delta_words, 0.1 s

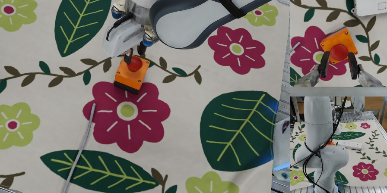R 79 616 466, -1 100 -3, 72 2 69, 35. Camera 729, 15 86 49, 99 -17 0

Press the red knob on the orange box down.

R right 6 up 3 near 2 tipaway 1 cw 1 tipright 1 close 1
